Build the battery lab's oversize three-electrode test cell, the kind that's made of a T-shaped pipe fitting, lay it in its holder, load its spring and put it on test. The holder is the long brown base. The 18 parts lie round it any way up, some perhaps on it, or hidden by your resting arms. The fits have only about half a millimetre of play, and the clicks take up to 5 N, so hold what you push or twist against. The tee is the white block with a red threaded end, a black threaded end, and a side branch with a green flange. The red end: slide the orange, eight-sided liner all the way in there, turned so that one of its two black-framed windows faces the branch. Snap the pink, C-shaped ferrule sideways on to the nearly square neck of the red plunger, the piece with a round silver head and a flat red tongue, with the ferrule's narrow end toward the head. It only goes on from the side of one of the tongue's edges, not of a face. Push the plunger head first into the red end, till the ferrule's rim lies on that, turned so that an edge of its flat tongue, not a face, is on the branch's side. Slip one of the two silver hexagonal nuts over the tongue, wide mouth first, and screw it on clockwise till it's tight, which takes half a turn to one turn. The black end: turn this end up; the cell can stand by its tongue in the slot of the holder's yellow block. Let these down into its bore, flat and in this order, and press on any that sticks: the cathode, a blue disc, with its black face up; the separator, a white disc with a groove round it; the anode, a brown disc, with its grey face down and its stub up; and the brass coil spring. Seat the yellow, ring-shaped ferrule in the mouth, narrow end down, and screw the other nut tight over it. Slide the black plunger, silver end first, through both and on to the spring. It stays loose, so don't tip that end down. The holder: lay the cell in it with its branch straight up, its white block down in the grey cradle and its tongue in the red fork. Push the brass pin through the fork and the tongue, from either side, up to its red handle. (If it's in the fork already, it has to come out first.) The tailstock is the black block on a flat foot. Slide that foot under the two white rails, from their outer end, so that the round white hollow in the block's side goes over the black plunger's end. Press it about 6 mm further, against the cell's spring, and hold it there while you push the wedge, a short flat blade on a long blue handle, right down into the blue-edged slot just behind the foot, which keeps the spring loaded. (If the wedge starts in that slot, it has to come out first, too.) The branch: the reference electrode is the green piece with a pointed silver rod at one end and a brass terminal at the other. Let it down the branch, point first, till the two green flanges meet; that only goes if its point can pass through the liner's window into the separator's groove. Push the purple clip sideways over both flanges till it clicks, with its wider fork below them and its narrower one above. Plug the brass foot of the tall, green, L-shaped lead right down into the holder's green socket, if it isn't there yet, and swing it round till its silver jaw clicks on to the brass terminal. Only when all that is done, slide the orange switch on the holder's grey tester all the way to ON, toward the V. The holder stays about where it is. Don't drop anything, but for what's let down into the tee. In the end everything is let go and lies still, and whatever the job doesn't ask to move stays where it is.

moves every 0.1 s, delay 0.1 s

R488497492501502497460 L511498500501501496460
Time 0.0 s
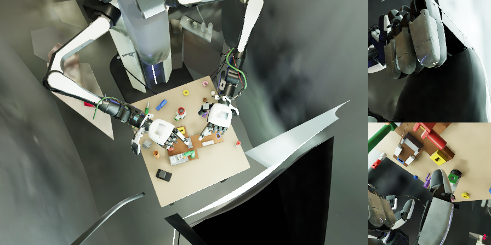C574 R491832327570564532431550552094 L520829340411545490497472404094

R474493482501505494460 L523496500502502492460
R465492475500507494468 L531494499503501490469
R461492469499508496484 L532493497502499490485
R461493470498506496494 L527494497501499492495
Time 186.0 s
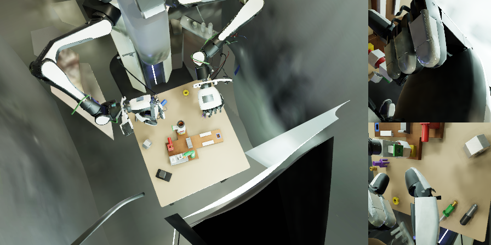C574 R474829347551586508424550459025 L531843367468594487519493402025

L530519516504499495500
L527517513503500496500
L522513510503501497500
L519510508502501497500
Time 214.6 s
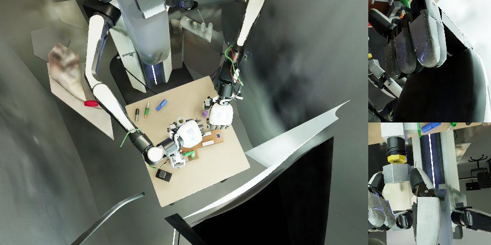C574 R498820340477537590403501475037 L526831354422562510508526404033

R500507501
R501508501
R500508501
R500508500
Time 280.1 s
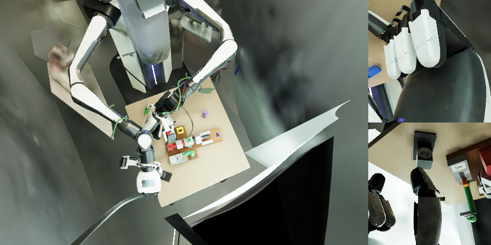C574 R472844282564577494510500600040 L481852341538588528413544480013

L501507495
L501505498
L500503500
hold
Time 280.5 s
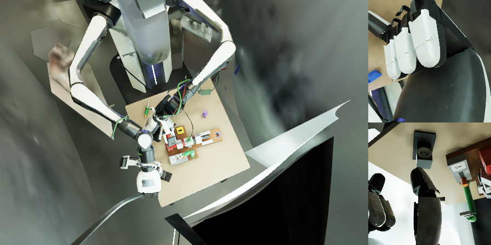C574 R472844282564577494510500600040 L482853339538588529413544481013

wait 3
L500501499499500500500
L499501498497501500500
L500501497
L501500496
L502500495
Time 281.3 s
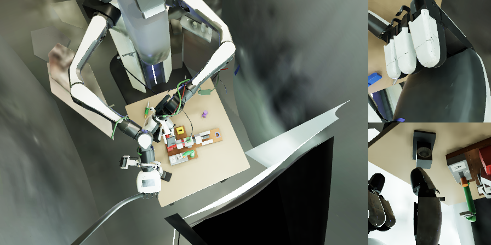C574 R472844282564577494510500600040 L481854338539588527412544481013

L503500494
L501500497
hold
hold
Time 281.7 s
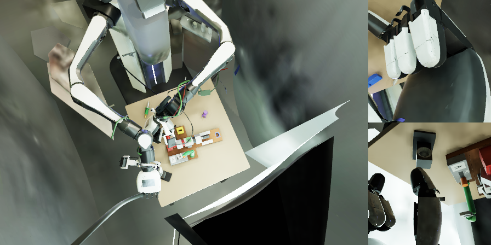C574 R472844282564577494510500600040 L482854337538588527412544481013

hold
L501499498
L501498498
L501498496
L502499494
L503499493
L503499491
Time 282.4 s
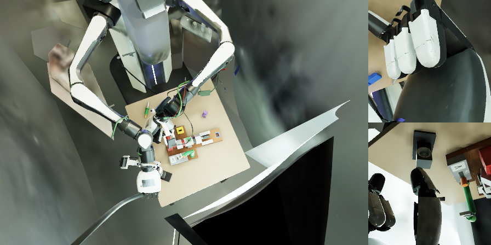C574 R472844282564577494510500600040 L482854337538588528412544481013

L500500500500500500500
hold
hold
hold
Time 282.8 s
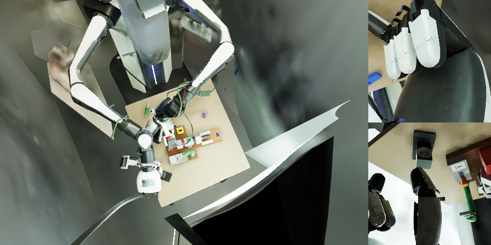C574 R472844282564577494510500600040 L482854337538588529412544482013

hold
L500500500
L499499502
L500499502498500500500
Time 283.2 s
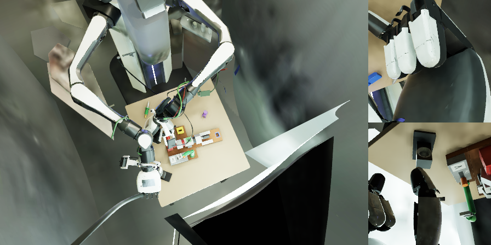C574 R472844282564577494510500600040 L482854337538588529412544482013

L500498502
L501499502
L501500502
L501500502
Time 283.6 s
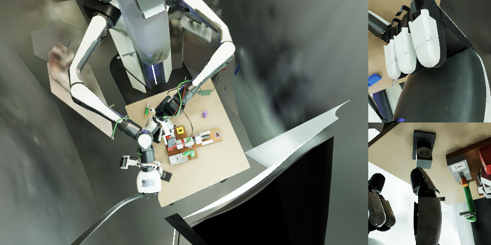C574 R472844282564577494510500600040 L481853337538588527412544481013

L501500502
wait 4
L500499499
L500498498
L500499497
L500500495
L501500494
L501499494
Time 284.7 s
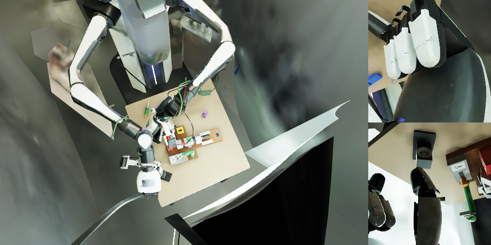C574 R472844282564577494510500600040 L482853337538588528412544481013

L500499496
L500499497
L500499498
L500499498
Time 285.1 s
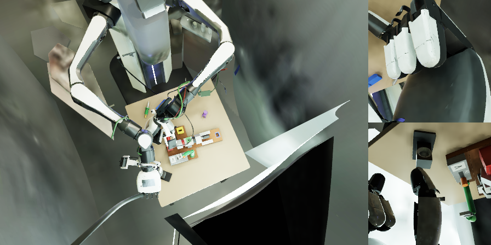C574 R472844282564577494510500600040 L482853336538588528412544481013

L500499498
L500499498
hold
L501500496
L501500494
L502500493
L502500493
L502500493
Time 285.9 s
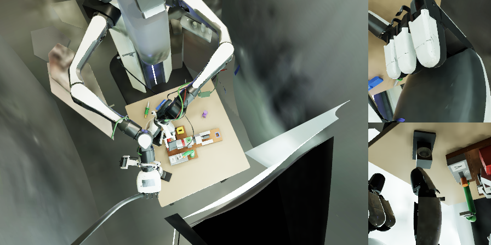C574 R472844282564577494510500600040 L483853334538588527412544481013

L501500493
L501500494
L502500494
L501500496
